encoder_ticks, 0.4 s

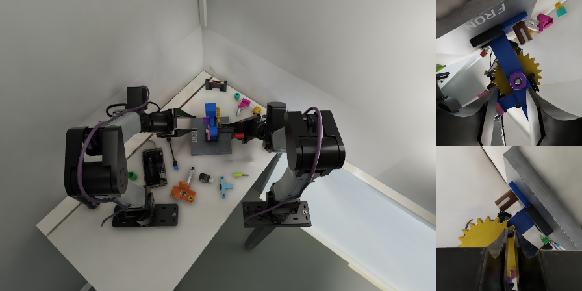R joints 1 91 21 32 -45 90, 293 -56 64, 54 71 -45, -63 -1 -77, 8. L joints 2 82 37 -18 48 -89, 277 64 105, 33 -73 -60, 88 1 48, 36. Camera -192 -8 837, 47 -2 -88, -2 -100 1
2060,3087,2284,2409,1540,3074,8,2067,2985,2470,1848,2592,1041,36

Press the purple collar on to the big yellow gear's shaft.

2078,3086,2289,2400,1536,3070,0,2075,2968,2484,1826,2599,1044,37
